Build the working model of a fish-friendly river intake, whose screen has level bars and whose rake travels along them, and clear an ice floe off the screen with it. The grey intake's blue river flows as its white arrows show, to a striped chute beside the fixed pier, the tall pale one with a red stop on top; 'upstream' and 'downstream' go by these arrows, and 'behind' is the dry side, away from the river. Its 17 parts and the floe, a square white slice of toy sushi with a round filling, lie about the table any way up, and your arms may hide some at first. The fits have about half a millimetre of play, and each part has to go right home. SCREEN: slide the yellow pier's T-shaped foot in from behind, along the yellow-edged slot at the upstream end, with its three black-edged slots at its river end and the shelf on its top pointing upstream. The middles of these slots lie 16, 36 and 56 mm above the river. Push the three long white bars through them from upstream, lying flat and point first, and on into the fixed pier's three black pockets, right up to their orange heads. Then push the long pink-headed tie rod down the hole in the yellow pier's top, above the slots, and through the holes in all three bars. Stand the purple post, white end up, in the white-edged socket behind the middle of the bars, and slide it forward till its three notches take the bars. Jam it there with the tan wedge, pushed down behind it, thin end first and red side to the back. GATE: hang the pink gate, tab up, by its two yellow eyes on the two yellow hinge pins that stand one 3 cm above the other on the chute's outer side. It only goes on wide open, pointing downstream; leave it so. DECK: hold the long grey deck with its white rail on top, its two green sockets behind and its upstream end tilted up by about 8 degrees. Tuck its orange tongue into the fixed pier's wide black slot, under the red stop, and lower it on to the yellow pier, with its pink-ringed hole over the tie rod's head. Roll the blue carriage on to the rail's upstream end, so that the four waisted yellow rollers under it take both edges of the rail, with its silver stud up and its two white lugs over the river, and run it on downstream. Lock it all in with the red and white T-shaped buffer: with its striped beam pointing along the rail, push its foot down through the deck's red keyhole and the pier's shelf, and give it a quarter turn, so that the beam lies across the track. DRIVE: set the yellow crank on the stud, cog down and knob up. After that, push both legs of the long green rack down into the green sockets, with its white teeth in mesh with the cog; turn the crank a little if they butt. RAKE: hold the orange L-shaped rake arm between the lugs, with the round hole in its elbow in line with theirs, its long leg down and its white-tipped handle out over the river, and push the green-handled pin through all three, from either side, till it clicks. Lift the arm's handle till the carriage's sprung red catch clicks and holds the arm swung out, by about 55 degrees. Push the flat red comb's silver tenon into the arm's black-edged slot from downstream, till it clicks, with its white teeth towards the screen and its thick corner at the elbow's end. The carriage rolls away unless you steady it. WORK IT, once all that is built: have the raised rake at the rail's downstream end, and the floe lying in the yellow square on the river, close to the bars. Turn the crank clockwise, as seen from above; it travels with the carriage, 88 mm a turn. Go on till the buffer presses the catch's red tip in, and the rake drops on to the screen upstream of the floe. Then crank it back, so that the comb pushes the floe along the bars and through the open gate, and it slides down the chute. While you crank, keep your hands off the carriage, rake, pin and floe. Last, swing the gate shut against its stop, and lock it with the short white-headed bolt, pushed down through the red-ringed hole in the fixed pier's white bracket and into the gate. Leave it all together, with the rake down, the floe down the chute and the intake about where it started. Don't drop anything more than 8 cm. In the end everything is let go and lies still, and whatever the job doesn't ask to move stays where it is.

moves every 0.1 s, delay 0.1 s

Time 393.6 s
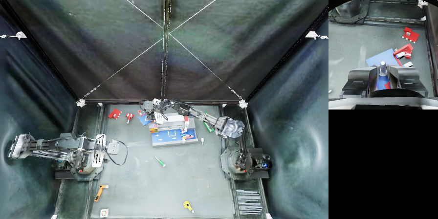C563 R482759367431572493510500400009 L440741309530595499502500600048

R500488499499502503492
R500489499
R500489499
R500489499
R501489499
R500490500
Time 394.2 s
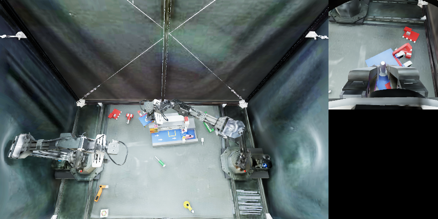C563 R482760367431572493509499400009 L440741309530595499502500600048

R500490501
R499493500
R500496500
hold
hold
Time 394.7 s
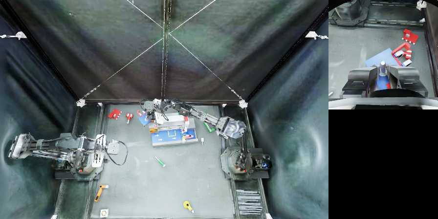C563 R482757367429570493509499400009 L440741309530595499502500600048

hold
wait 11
R498499499499499498492
R496499499498499495492
R493499500497499494492
R493504501497499493492
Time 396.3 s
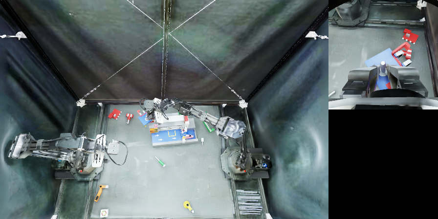C563 R482755367431572492508497400009 L440741309530595499502500600048

R492506500498499492492
R492506499499499491492
R492506497501499494492
R494506495502498496492
R494506494504498498492
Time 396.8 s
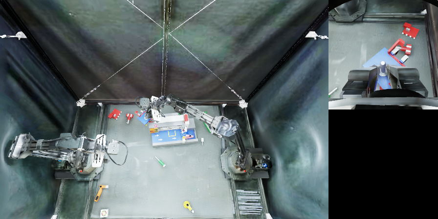C563 R481755368438578492507495400009 L440741309530595499502500600048

R495506495504499498492
R495505495505499500492
R496505494505499500492
R497503494506499501492
R498499493506499502492
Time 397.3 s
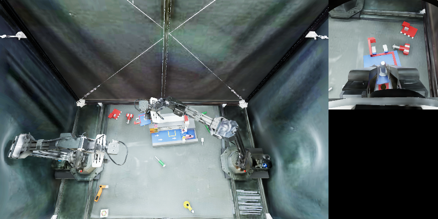C563 R480757368439579497507501400009 L440741309530595499502500600048

R499498493506498503492
R499497494506498504492
R499498494505498504492
R499499495504498505492
R499499494503498505492
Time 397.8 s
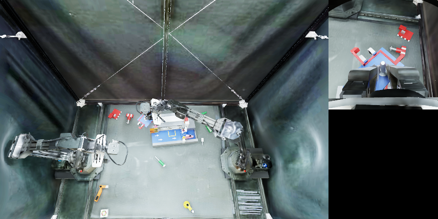C563 R480757368435576502508510401009 L440741309530595499502500600048

R498499494503499505492
R499498495502499505492
R499499495501499505492
R499500495501499504492
R499500496500499503492
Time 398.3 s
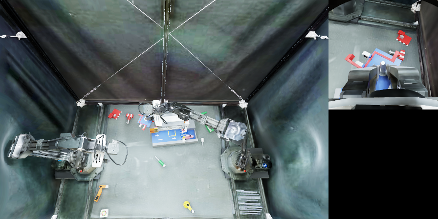C563 R481757367430571504508513401009 L440741309530595499502500600048

R499499497
R498499497
R499499498
hold
hold
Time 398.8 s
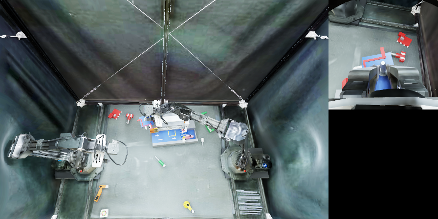C563 R481757366429570503508513401009 L440741309530595499502500600048

hold
hold
hold
R500501500
R500501500498500500492
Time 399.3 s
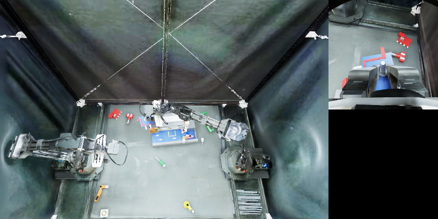C563 R481756366429570503508513401009 L440741309530595499502500600048

R501501501497500500492
R501502501496500500492
R502501503497500500492
R502502505497501500492
R502501506497501500492
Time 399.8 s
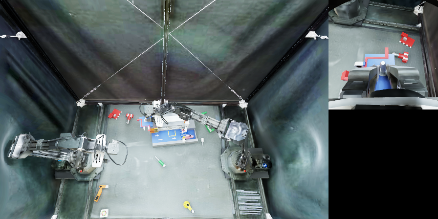C563 R481756365428570500509509401009 L440741309530595499502500600048

R501502505496500499492
R501503505496500499492
R500503506497501500492
R499505506
R499506505
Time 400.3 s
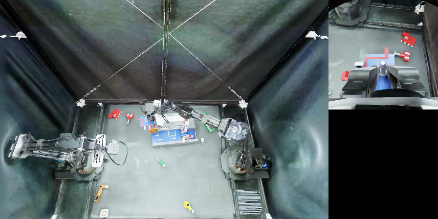C563 R482755365428570497509505401009 L440741309530595499502500600048

R499506505
R499506505
R499505504
R499502503
R499500502
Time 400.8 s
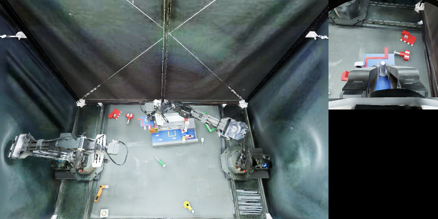C563 R482757366429570497508504400009 L440741309530595499502500600048

hold
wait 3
R502502500499500499492
R503506500
R504507499498499498492
R504508499
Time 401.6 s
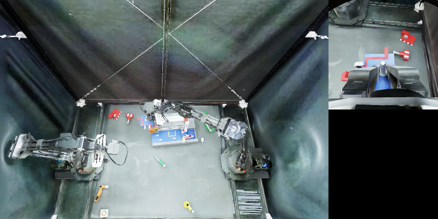C563 R482757367429570497508504400009 L440741309530595499502500600048

R505508499498499498492
R505507499
R505507500497500499492
R504508499
R503509499
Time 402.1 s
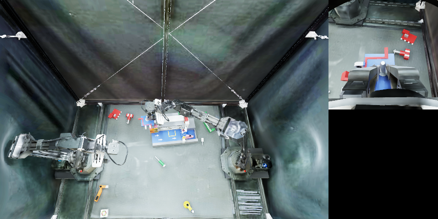C563 R483758367429570495509502400009 L440741309530595499502500600048

R503510498
R503511498
R503512498
R503511497
R503511497
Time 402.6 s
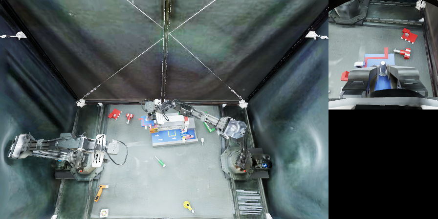C563 R483759367429570494509501400009 L440741309530595499502500600048

R503511497
R503511498
R500500500500500500492
R500500500
R500502499
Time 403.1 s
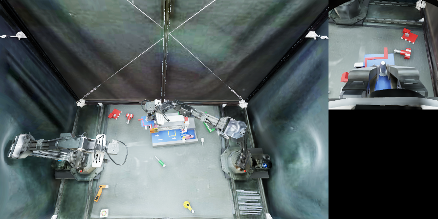C563 R482760367428570494509501400009 L440741309530595499502500600048

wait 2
R503501498
R506498499
R506498499
R507499499500501498492
R508498498
R509497497
R509496496500499500492
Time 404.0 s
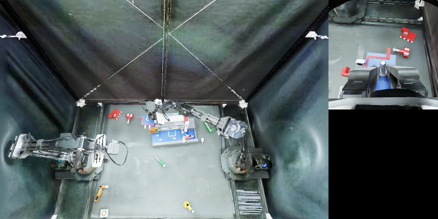C563 R483760368429570495508502400009 L440741309530595499502500600049

R510496498
R510497499
R510496499
R510497498
R509497497
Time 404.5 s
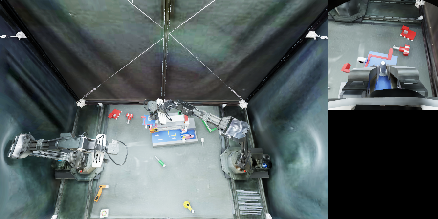C563 R486760368429570495509501400009 L440741309530595499502500600049

R509497497
R510496498
R511497498
R510496499
R510497499
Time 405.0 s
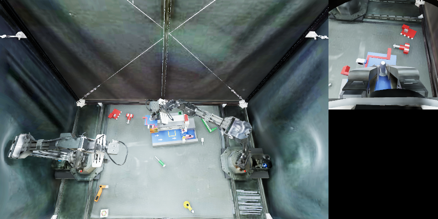C563 R489760368429570494509501400009 L440741309530595499502500600049

R511497500
R512497500
R511497500
R511498500
R511498500
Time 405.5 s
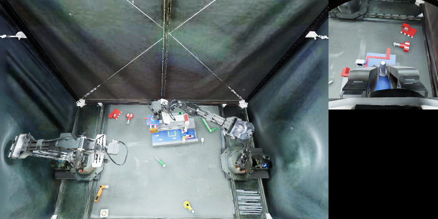C563 R491760368429570494509501400009 L440741309530595499502500600049

R511497500
R511497500
R510498500
R511498500
R511498500
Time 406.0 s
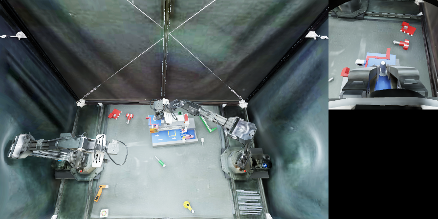C563 R494760369429570494509501400009 L440741309530595499502500600049

R511499500
R510500499499501499492
R508501499
R506500499
R505500498
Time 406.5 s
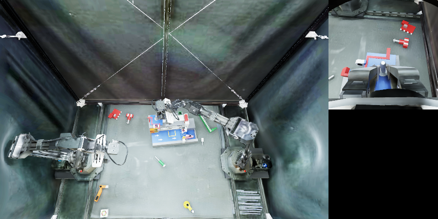C563 R496760369429570494509501400009 L440741309530595499502500600049

R506501499
R505500498
R505500499
R504500499
R502501498
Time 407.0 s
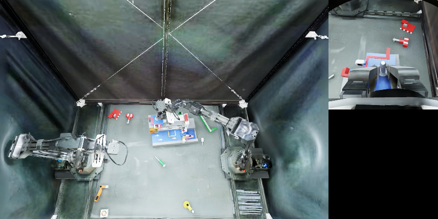C563 R497760369430571495508501400009 L440741309530595499502500600049

hold
hold
hold
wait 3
R500499499
R502499499500499501492
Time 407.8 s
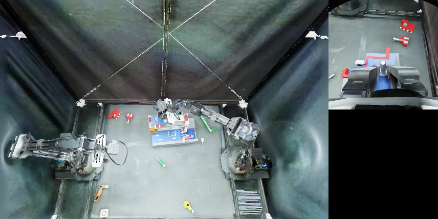C563 R498760369430571494508500400009 L440741309530595499502500600049

R503499499
R504498500
R505498500
R506498501
R507498502
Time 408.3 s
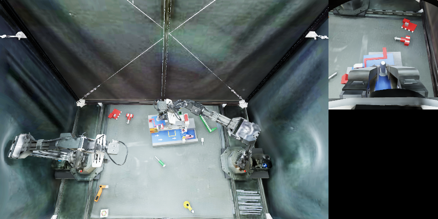C563 R499760368430571494509500400009 L440741309530595499502500600049

R507499502
R507499501
R506499500
R506499501
R505499500
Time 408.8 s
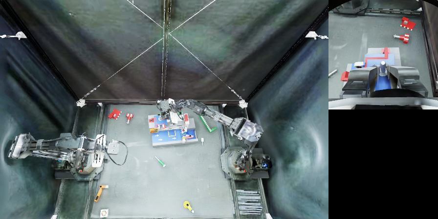C563 R502759369429571494508500400009 L440741309530595499502500600049

R506500501
R506500501
R506499501
R506499501
R507499501
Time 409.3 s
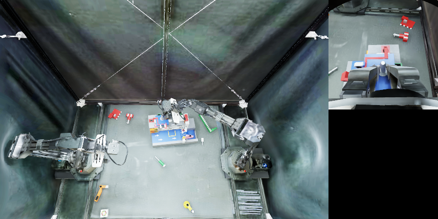C563 R505759369429571494508500400009 L440741309530595499502500600049

R507500501
R506499501
R506499501
R506499501
R506499501
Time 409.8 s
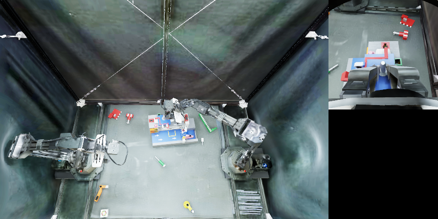C563 R508759369430571494508500400009 L440741309530595499502500600049

R506499501
R506499501
R504499501
R502500501
hold
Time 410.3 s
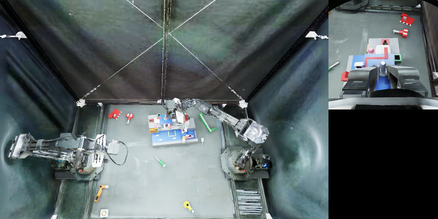C563 R510759370430571494509500400009 L440741309530595499502500600049

hold
hold
hold
hold
hold
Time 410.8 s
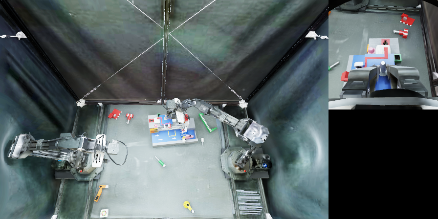C563 R510759370429571494509500400009 L440741309530595499502500600049

hold
R503500501
R506500501
R508500502
R506500502
R506499501
R508500501
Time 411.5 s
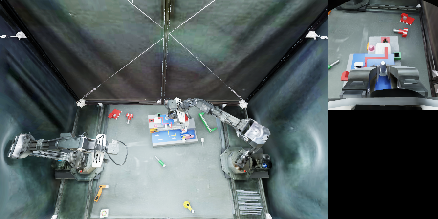C563 R512759370429570494509500400009 L440741309530595499502500600049

R509500502
R507500502
R504500501
hold
hold
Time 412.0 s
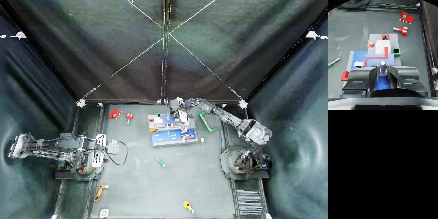C563 R515759370429570494509500400009 L440741309530595499502500600049

hold
hold
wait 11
R499500500500500500514
R500500500500500500514
R500499500500500500512
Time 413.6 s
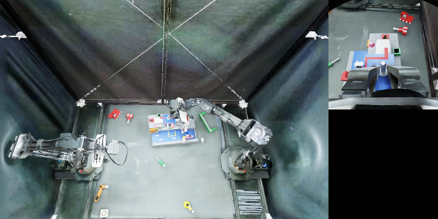C563 R515759370429570494509500400015 L440741309530595499502500600049

hold
hold
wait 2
R507494500 L507501506502507502500
R515487501 L514501512505512503500
R521480503 L525504525507519506506
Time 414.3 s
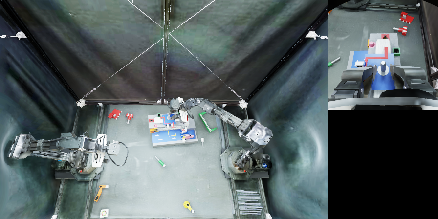C563 R516758370429570494509500400021 L441742310528596499508499600049

R524477503 L533506533508524508506
R519481491500494499510 L535510542507526510508
R514485480500488498510 L534512545506527509505
R500497465501481497512 L531515550504528509506
R489506458502477496507 L528517552502529508500
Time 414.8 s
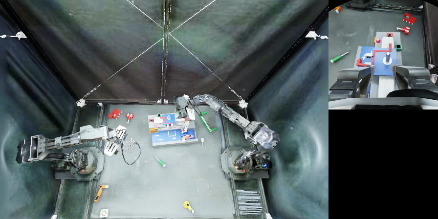C563 R525751368431572488517500401031 L454747324514599500550493587059

R482509456502476497508 L523521557500528507500
R481513457501477497505 L520524558498528506500
R484514462501480498500 L514528560497527505500
R486514465501482498500 L510530560496527504500
R487516461501480498500 L504532559494526503500
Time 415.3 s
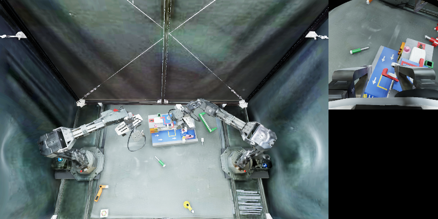C563 R520754351441575470547502412039 L462760348500600494585503553061

R487516457501478498500 L499533558493526502500
R487520446500473497500 L493534557493525500500
R487523437500468497500 L489536555492524499500
R490525429500465497500 L484537553492523497500
R494526426500463498500 L481537550492522496500
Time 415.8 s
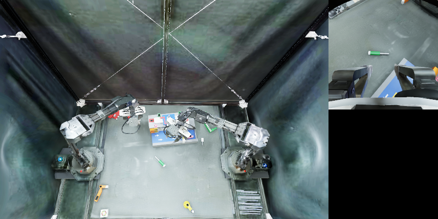C563 R516761331458577452577502436039 L459777373493598483599509512061

R500526424499462498500 L479533543493519495500
R504526424498462498500 L479529536493517495500
R510527424498462498500 L484520526495512496500
R514526426497463498500 L488513519496509497500
R519526427496463498500 L494503510498504498500
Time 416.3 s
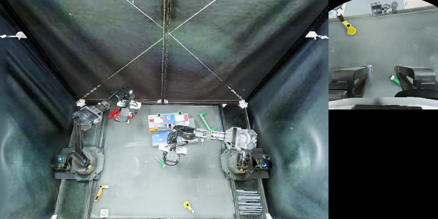C563 R518772300491577437599501487039 L450793390492596474599504483061

R524526428496463498500 L498495505
R529526430495463498500 L499492501
R533526431495464498500 L500491501
R535527438495469498500 L500491501
R536529443496473498500 L499492500
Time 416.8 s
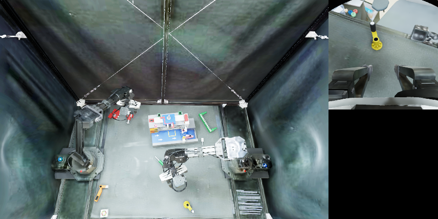C563 R528782271527573437591501540039 L449795391492596473598503481061

R531529458497483497500 L499492501
R526529469499492497500 L499493501
R517520484500498497500 L500493501
R511512492 L500495501
R508507496 L501498500
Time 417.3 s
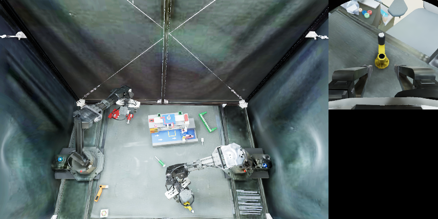C563 R537791257538571441583502556039 L449793391493596473598502481061

R507505496
R507505496500498497500
R507505497500498497500
R506503497
R504502498
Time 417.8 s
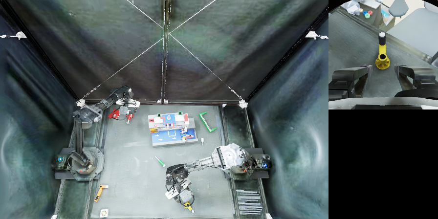C563 R538792257539571441582501557039 L449793391493596473598502481061

R502501499
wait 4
L500503499
L499506498
L499509498501500500500
L497511496
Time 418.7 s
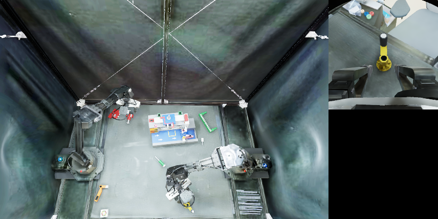C563 R539792256541570442582500557039 L449793392494596474598501481061

L498511495
L497511495
L497512495
L497512494
L497514494
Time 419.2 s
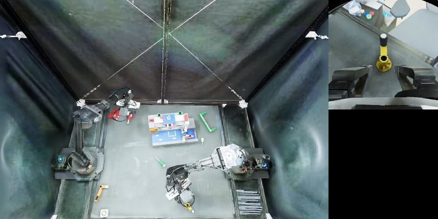C563 R539792256541570442582500557039 L449796392495597475598501481061

L497515494
L497516494
L497517492498502501500
L496515492
L497512494
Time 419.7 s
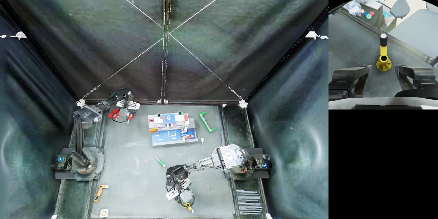C563 R539792256541570442582500557039 L449799392495597477598500481061

L497510494
L497510494498500502500
L497510494497500502500
L497509494497500502500
L498507495
L498505496
